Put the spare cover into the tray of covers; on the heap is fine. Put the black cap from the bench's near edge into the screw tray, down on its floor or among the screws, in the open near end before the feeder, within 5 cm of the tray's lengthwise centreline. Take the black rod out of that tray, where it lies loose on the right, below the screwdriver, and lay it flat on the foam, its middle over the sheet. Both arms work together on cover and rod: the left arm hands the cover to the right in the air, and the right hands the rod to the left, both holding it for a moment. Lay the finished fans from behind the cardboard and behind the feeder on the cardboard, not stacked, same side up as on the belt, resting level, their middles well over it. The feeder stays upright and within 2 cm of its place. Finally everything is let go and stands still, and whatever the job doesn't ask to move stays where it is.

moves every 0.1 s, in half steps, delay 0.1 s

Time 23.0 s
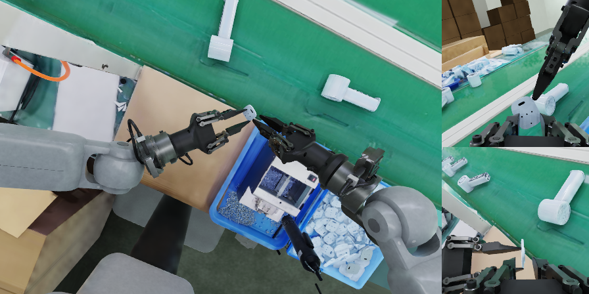C601 R518648234435560546576555536023e591555123 L515652236591525534529522407028e368597231

R490510505498500500492
R490510505498498500492
R492510506500498500493
R490510503500500500494
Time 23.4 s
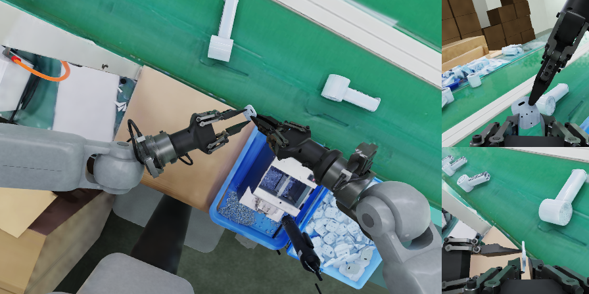C601 R516650236434560545575555536011e591556126 L515652235591525534529522407028e368597231

R492508502500500500495
R494504500500500500495e499492510
Re500492506
hold
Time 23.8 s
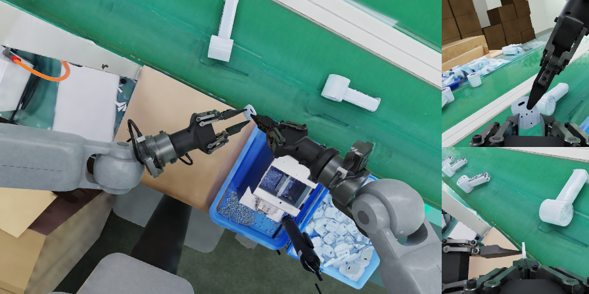C601 R515651236434560546575555536002e591556128 L515652236591525534529523407028e368597231

hold
hold
R498502498500500500506 L500500500500500500537
L500500500500500500537
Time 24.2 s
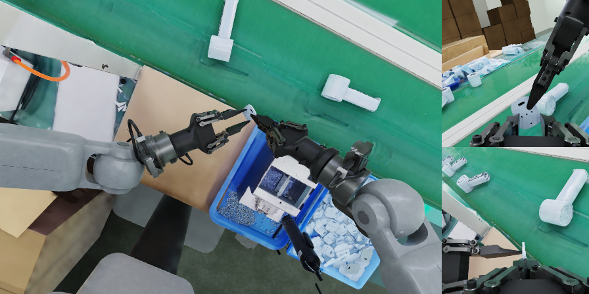C601 R515651236434560546575555536002e591556128 L515652236591525534529523407033e368597231

L500500500500500500526
L500500500500500500508
hold
hold
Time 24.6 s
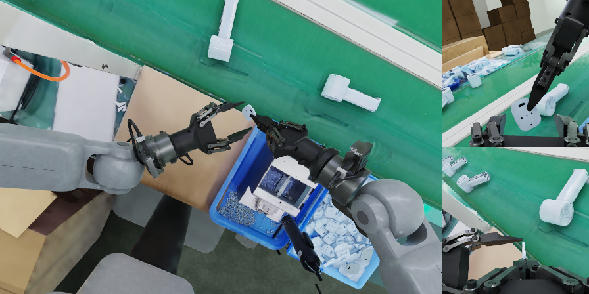C601 R515651236434560546575555536002e591555127 L515652236591525534529522407064e368597231

hold
R527488487500502498500 L488504495498494504500
R551478475500506496500 L479506489496488506500
R566470472500510496500 L475506483494488506500
R570480474500514494500 L485514487492486506500
R573490478502518492500 L496518494490482507500
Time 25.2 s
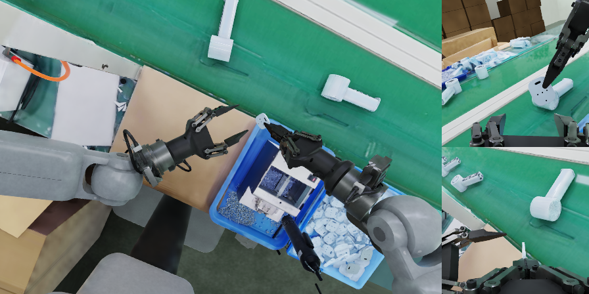C601 R524648231438562548579553533002e591554118 L512653234587529541536521409064e368599230

R575498478502520492500 L507520490490482507500
R547500485500512496500 L504510492494490504500
R547500485500512496500 L504514492494488506500
R561500481500516494500 L504520498494482508500
